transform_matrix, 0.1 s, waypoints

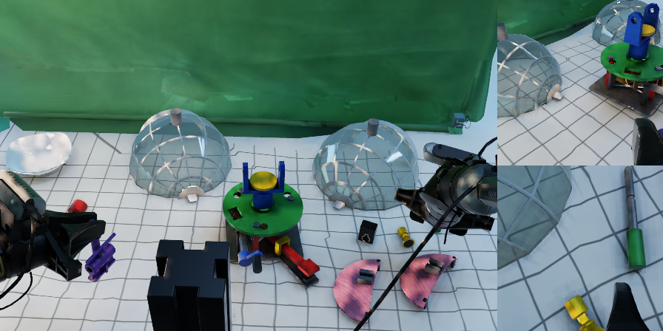R 428 -310 72, 57 -22 -79, -39 -92 -3, 35. L 281 209 175, 73 -63 -26, -66 -75 -1, 10. Camera -228 -36 718, 76 5 -64, 6 -100 0
right matrix: 0.724 -0.386 0.571 0.428 -0.321 -0.922 -0.216 -0.310 0.610 -0.027 -0.792 0.072; gripper: 0.035
left matrix: 0.190 -0.658 0.729 0.281 -0.178 -0.753 -0.633 0.209 0.966 -0.009 -0.260 0.175; gripper: 0.010

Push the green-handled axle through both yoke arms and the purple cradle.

right matrix: 0.733 -0.387 0.560 0.430 -0.308 -0.922 -0.234 -0.312 0.607 0.000 -0.795 0.073
left matrix: 0.193 -0.657 0.729 0.281 -0.177 -0.754 -0.633 0.210 0.965 -0.007 -0.262 0.174; gripper: 0.000
